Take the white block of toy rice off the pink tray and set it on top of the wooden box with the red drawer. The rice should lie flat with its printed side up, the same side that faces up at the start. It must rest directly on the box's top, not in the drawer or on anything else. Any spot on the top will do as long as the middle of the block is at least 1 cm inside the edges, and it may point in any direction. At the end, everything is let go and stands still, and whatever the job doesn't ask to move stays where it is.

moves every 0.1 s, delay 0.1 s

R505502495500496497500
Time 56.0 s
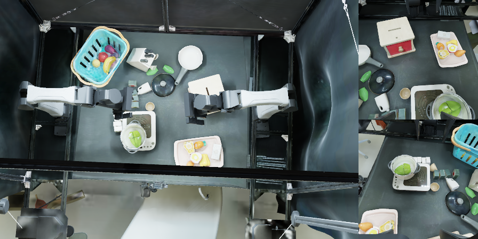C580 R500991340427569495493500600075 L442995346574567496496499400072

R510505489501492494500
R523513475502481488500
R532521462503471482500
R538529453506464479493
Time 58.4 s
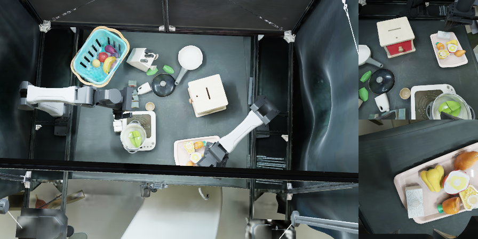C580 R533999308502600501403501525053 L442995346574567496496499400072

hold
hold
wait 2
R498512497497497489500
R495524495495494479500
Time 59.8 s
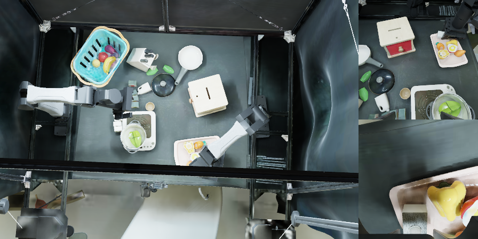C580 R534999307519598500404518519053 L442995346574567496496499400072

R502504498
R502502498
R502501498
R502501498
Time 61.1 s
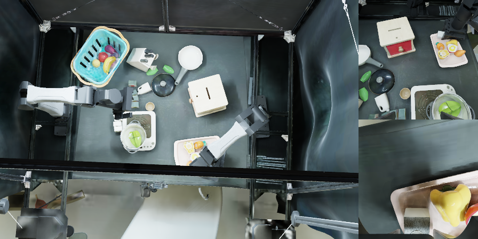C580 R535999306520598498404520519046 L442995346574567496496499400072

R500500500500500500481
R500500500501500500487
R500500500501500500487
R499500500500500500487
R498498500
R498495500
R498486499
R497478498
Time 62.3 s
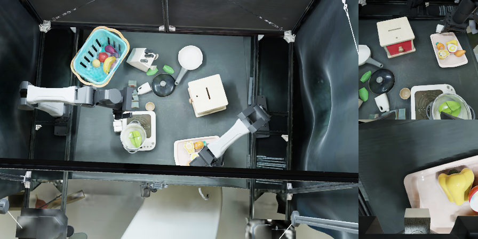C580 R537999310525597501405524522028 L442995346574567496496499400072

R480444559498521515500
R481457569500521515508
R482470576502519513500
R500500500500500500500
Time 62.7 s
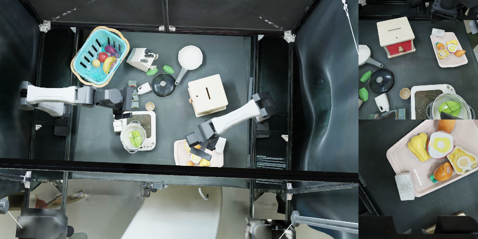C580 R531999328513599493412515545017 L442995346574567496496499400072

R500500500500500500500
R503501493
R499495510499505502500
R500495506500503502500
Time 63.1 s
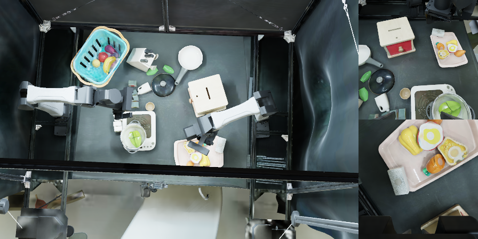C580 R530999330514599493413516547018 L442995346574567496496499400072

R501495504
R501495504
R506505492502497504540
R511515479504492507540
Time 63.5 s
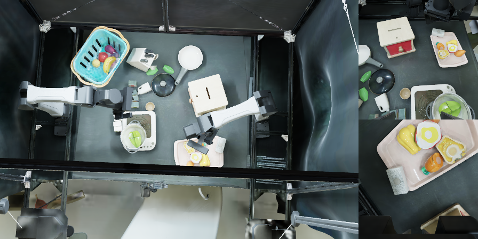C580 R530999331513599493413515547025 L442995346574567496496499400072

R517522469505489508526
R520524466506488507500
R519524468506490508500
R517524469506491509500
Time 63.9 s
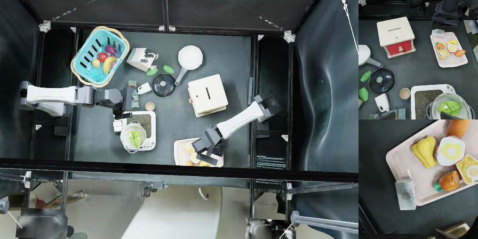C580 R535999320507600497406508534059 L442995346574567496496499400072

R512524481505495506500
R506526494504499504500
R502525502503502502500
R502524504503501500500
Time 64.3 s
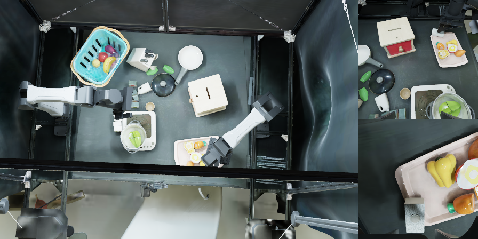C580 R538999313500600499404500527059 L442995346574567496496499400072

R502520503503501499500
R502516502
R502512502
R502509502
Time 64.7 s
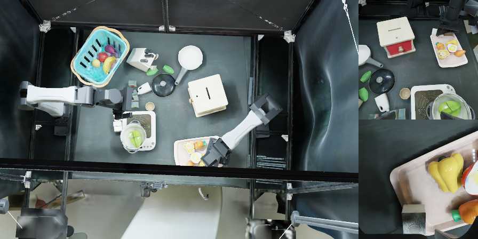C580 R538999314500600500404500528059 L442995346574567496496499400072

R501506501
R501505501
R501504501
R501504501
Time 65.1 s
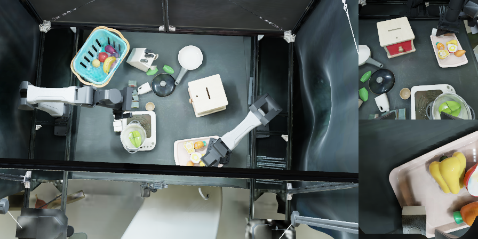C580 R538999314500600500404500528059 L442995346574567496496499400072

R501504501
R501503501
hold
hold
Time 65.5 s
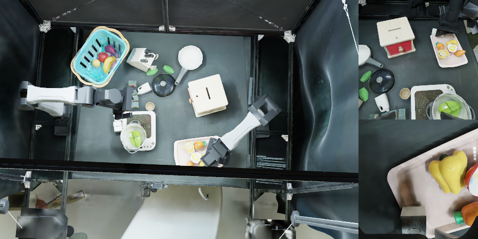C580 R538999314501600502404500529059 L442995346574567496496499400072

hold
hold
hold
hold
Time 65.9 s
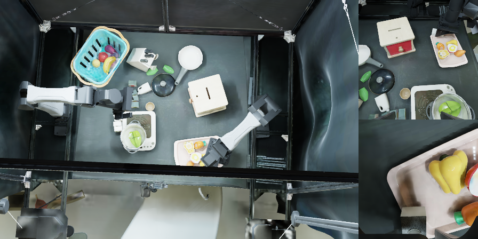C580 R538999314500600502404500529059 L442995346574567496496499400072

hold
R501502498
R502504496500498499500
R502504496
R502503497
R501501498499499499460
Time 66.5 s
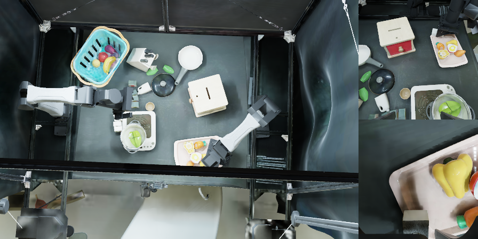C580 R539999313501600502404500527059 L442995346574567496496499400072

R501500499499500499460
R501500499499500499476
R501500499499500499487
R501500499499500499487
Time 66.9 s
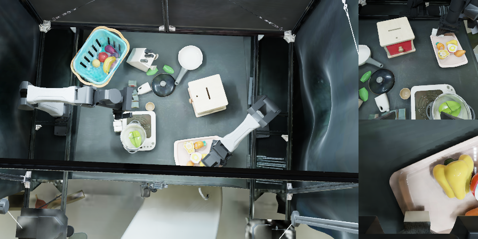C580 R539999313501600502404500527033 L442995346574567496496499400072

R501500499499500500487
R500497499
R499495499
R499486499
R499478499
R494457500498501501490
R488438500496503504490
R481430513494508507490
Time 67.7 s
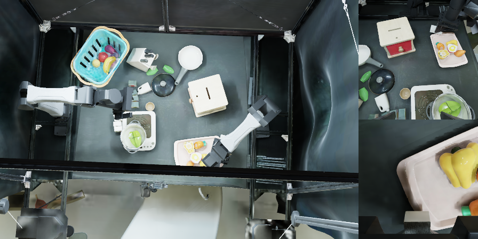C580 R542999316507599508404504527033 L442995346574567496496499400072

R476433528494513508490
R475447547496516506490
R474458556497516506490
R475469564498514505490
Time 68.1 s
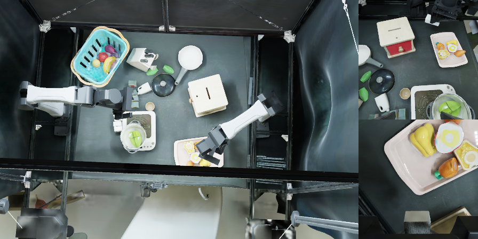C580 R536999327506600505410503544033 L442995346574567496496499400072

R475475568499512505490
R476482570499509505490
R476487571500507505490
R478495564501503503490
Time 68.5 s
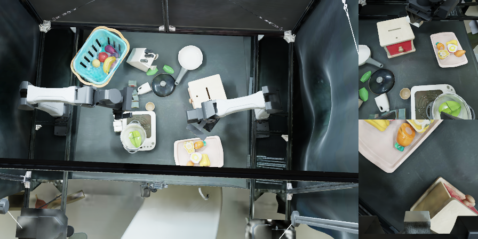C580 R529999349505600502422503562033 L442995346574567496496499400072

R481502556501500502490
R485504538501497502490
R487503526501496503490
R490499514502496503490
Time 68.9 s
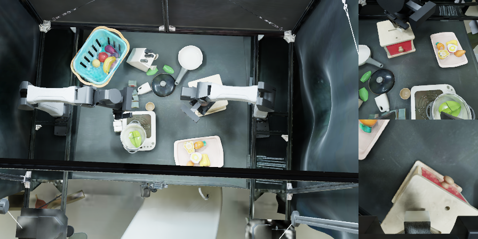C580 R525999365506600501425504566033 L442995346574567496496499400072

R493496510502497503490
R495495508502498502490
R496495507
R496495507
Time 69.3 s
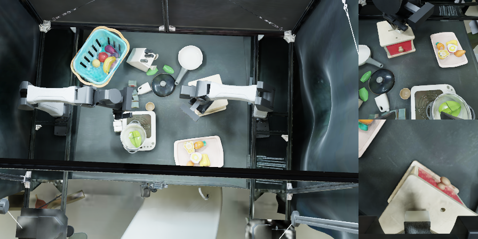C580 R524999366505600501423504564033 L442995346574567496496499400072

R496495507
R496495506
R496495505
R497496503
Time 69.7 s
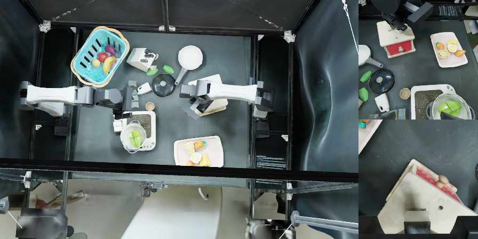C580 R524999367505600502423502564033 L442995346574567496496499400072

R499498501
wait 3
R500504500
R500508500
R501510500
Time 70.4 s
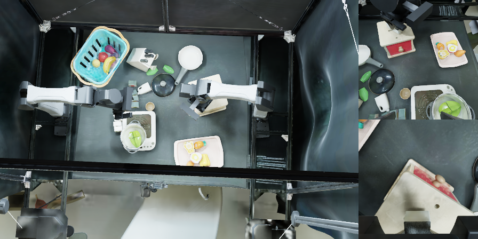C580 R523999368503600503423500563033 L442995346574567496496499400072

R505511499
R508510498499500497490
R508509498499500497490
R508508498499500497523
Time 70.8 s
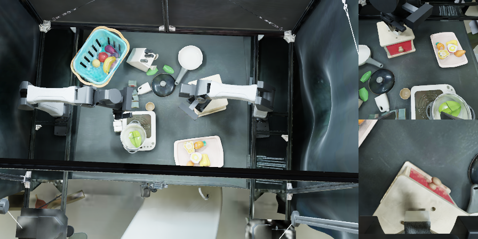C580 R521999368501600503423499563033 L442995346574567496496499400072

R508507498499500497523
R508507498499500497518
R506505499
R503503499
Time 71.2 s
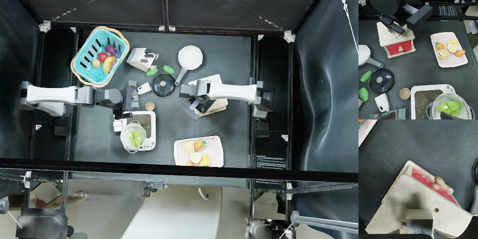C580 R523999368503600503423501564054 L442995346574567496496499400072

hold
hold
R500490499
R501479499
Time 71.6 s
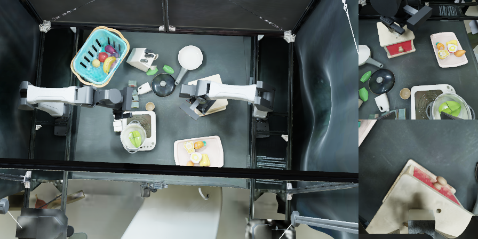C580 R523999368504600503423501564054 L442995346574567496496499400072

R500461499500500503500
R497446499502500508500
R496449499503500512500
R499457498503500513500
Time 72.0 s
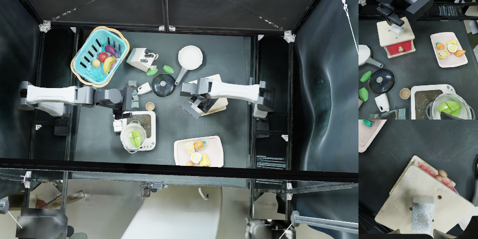C580 R525999367504600502423502564054 L442995346574567496496499400072

R500472498503500509500
R499483499502500506500
R498489499502501503500
R498490499501501503500
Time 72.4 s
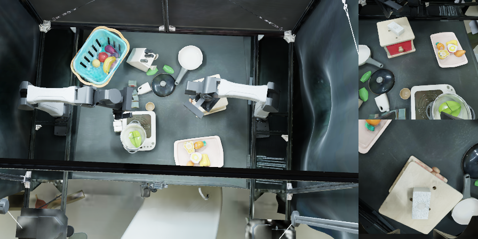C580 R526999367498600504423496564054 L442995346574567496496499400072

R498490499501501503500
R498490499501501503500
R498491499501501503500
R499494499
R500496499
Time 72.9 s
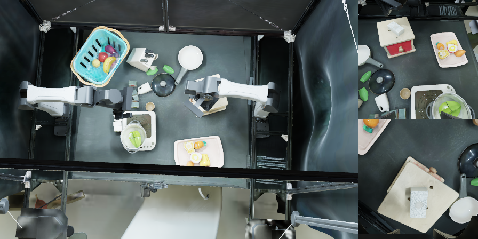C580 R525999368495600504424494564054 L442995346574567496496499400072

R501498499
hold
hold
hold
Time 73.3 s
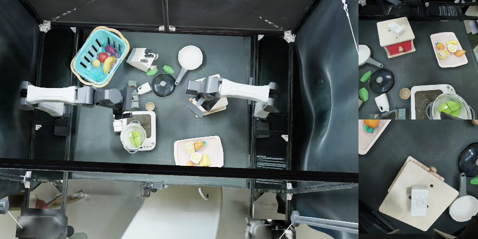C580 R525999368495600505424493564054 L442995346574567496496499400072

hold
hold
hold
hold
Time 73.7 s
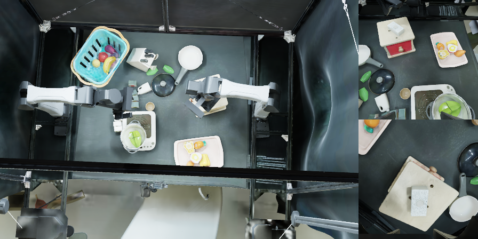C580 R525999367495600505424493564054 L442995346574567496496499400072

hold
hold
hold
hold
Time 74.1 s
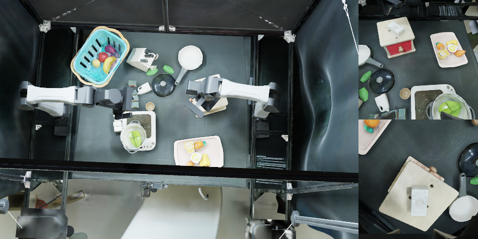C580 R525999367495600505424493564054 L442995346574567496496499400072

hold
hold
hold
hold
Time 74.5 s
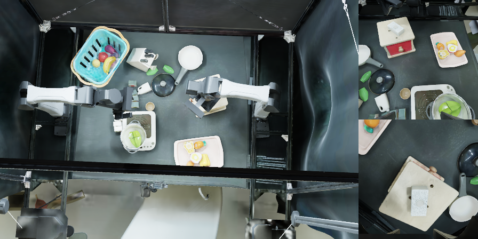C580 R525999367495600505424493564054 L442995346574567496496499400072

done
